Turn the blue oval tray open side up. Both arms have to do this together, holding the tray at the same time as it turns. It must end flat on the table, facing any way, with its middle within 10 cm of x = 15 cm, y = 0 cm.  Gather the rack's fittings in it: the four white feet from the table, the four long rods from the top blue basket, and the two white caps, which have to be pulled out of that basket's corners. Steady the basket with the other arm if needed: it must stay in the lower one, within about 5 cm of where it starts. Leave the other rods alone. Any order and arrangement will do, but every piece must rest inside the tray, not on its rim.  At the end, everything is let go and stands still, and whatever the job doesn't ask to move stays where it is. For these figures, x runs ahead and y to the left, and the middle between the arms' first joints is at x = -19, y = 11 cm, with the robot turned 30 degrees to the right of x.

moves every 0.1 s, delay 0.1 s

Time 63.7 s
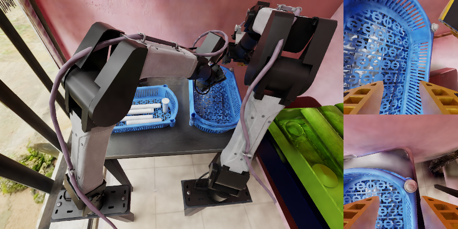C553 R571599400503589546600501492050 L548602372550568554576436509042

R514489504503506498500 L514494500502503499500
R514489504503505497500 L514495500502503499500
R514489504503505497500 L514495499502503499500
R512491503502504498500 L512497498
R507495502501503499500 L508499498
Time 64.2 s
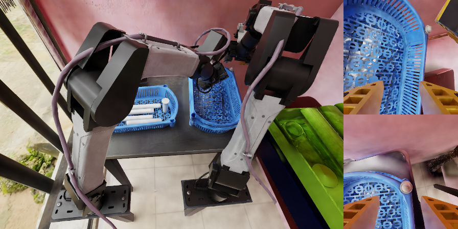C553 R574597400506588548599500487050 L551600372552566554576435507042

R503498501 L504500500
hold
hold
hold
hold
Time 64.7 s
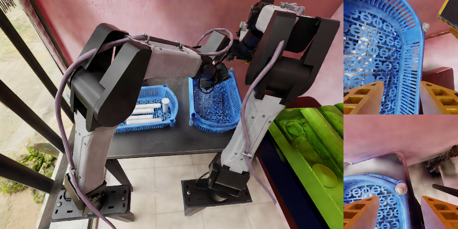C553 R575596401507588548599500485050 L552600372552566554576435506042

hold
hold
R500505501500499500484 L504504503500500500460
R500510503500499500485 L508509506500500500460
R501519504500499500492 L516519513499500500482
R501529505 L522527518
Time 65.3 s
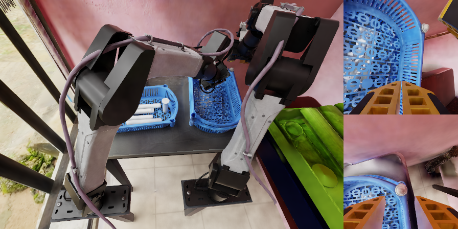C553 R575597402507587549599500485035 L554601374552566554576435506000

R500535501 L523535518
R499540498496499501500 L520539514
R499534496496499501500 L512536507
R498526495496499501500 L506532503
R498518494497499501500 L501521500
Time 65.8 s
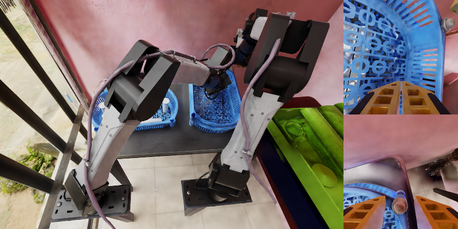C553 R576605405508586550599500485034 L562616381553566554576435505000

R498514494 L498518498
R498514493 L496516496
R498513493497499501500 L495518494497500502500
R498512493 L495518494497500502500
R499509495 L494517494497500502500
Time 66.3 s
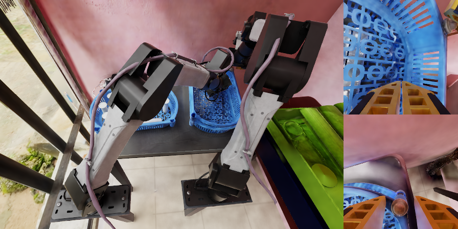C553 R576607404508587549599500485034 L563617382554563555574433504000

R500505497 L494517493497500503500
R500503499 L494518493496500503500
R500502499 L495514495497500502500
R500502499 L497509496
R500502499 L498505497
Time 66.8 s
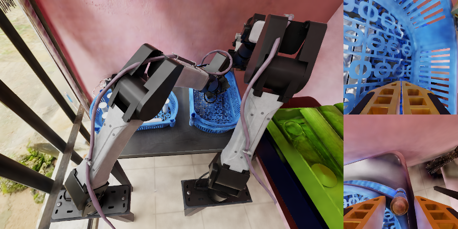C553 R576608404507587548599500486034 L562621381553566554576435505000

R500502499
R500502499
R500502499
R500502499
R500502499
R500502499
R499502499
R499502499
R499502499
hold
R499502499500500500476 L500501501
R499502499500500500476 L500503501
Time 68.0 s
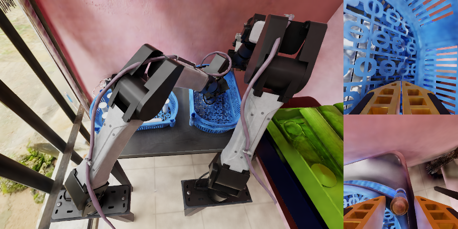C553 R575608404506587549599501487022 L561622380553566554576435505000

R501502498499501499488 L499508499499500501500
R501502498498501499490 L497513497498500503500
R501501498499501499490 L496516497497500503500
R501499499499501499490 L496517496497500503500
R502496500500501499490 L496515496497500503500
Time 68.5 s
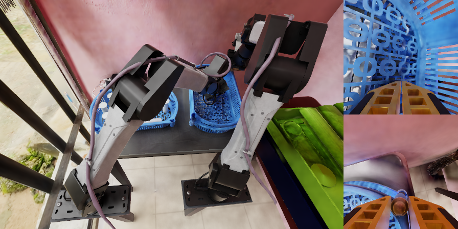C553 R575608404506587549599501487020 L561622380553566554576435505000

R502494502501501498490 L496515497497500503500
R502489503502501498490 L496515497497500503500
R503486504503501498490 L496515497497500503500
R503478504503501498490 L496515497497500503500
R503470505503501498490 L496515497497500503500
R503465507504501498490 L496514497497500503500
R502462510506500499490 L496514498498499503500
R500464512508499499490 L495514499498499503500
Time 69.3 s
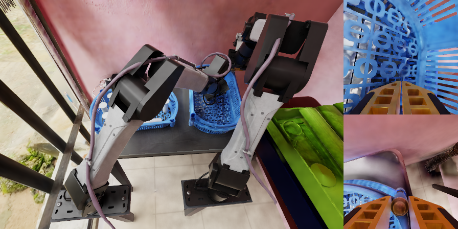C553 R577607402509589546599498485020 L562622380553566553576435505000

R499468513508499500490 L495514499498499503500
R499470513509499500490 L495514499498499503500
R499470514509498500490 L495513499498499503500
R499470514509498500490 L496512499498499503500
R499471514509498500490 L496512499499499503500
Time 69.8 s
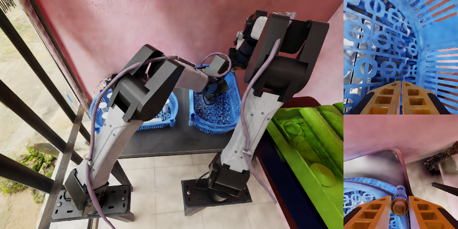C553 R577606402509589545599498485020 L562622380553566553576435505000

R499473512508499500490 L496512500
R498480508506499500490 L496512500499499502500
R498486505504499500490 L496512500499499502500
R498489503503499500490 L495513499498499503500
R499490502 L496513499498499503500
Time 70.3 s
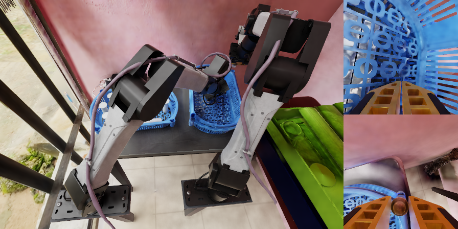C553 R577601405508587549599499485020 L562622380553566553576435505000

R499493501 L496513499498499503500
R499494500 L496512500499499502500
R500495500 L496512500
R500497500 L496513499498499503500
L496513499498499503500
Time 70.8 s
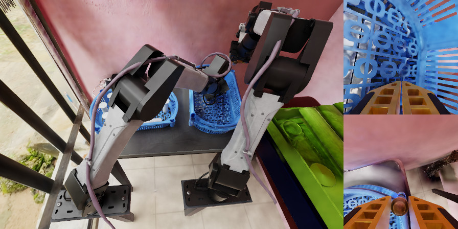C553 R577599405508586551599499486020 L562622380553566553576435505000

L496512499499499503500
L496512500
L497506501499499502500
L498499502500499501500
L500483504501499500500
L502467506502499499500
L499447502503499498500
L497429499505499497500
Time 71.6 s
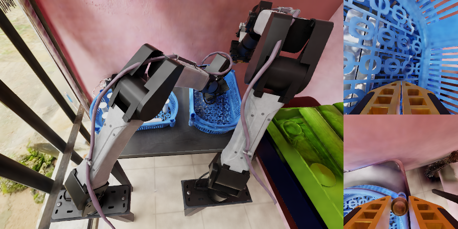C553 R577599405508586551599499486020 L560623378550571549579439508000

R491494495 L485410489506499495500
R483487489498499500490 L476393483509500493500
R458491479496496500490 L460391475511502494500
R434498472494494500490 L449403470510503498500
R416512467491493501490 L435428467507505504500
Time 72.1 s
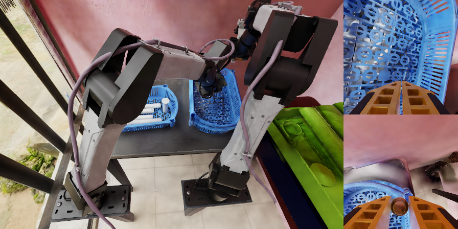C553 R570594402507585552599499489020 L549609367545577545583445511000

R413523464488494501490 L428448469505506507500
R418530461486496500490 L425458468505508508500
R421530460486497499490 L427459467505509508500
R422526460487498499490 L428458466506510508500
R423524460488498499490 L430460466506511508500
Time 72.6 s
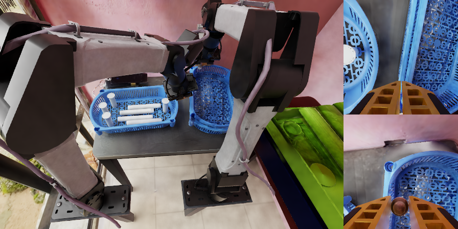C553 R531597390498590543600499506020 L515603349529589535593466511000

R424524461489499498490 L429463467506511508500
R425525461489499498490 L429467467506511509500
R425536462488499497490 L429469467506511510500
R425548466488499497490 L429472467506512510500
R439562475489500497490 L431474469506512511500
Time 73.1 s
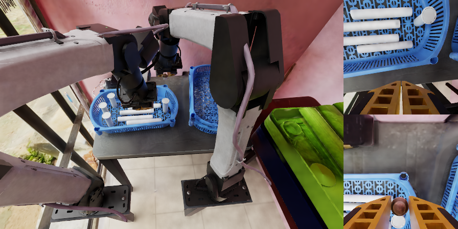C553 R492604374493595531598501520020 L479598328511597521599487505000

R454569480491502496490 L432477471507513511500
R478567488494504496490 L447479480508512510500
R497568489493505495490 L460481487509511508500
R509558488493504493490 L479484497510509505500
R511546488493503493490 L489485501510507503500
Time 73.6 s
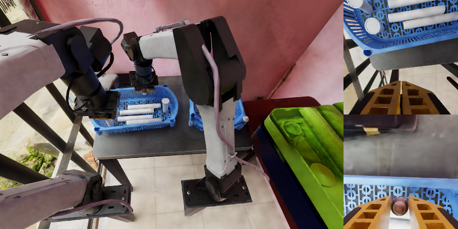C553 R477620372490595529598504521020 L459595317502599516600498498000

R511534489494502493490 L496486504510505501500
R510528490495502494490 L497485504510502500500
R510528489494502494490 L497485504510501500500
R511528489494502493490 L497485505510500500500
R511527489494502493490 L498487505509500500500
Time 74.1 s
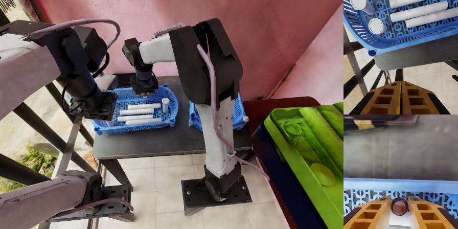C553 R478623371490595529598504520020 L458594316502598519600500493000

R510527489494502493490 L499491505506500500500
R509524490495502494490 L499494504504500500500
R506515493497501496490 L500496503
R502505496 L500496503
L501497502
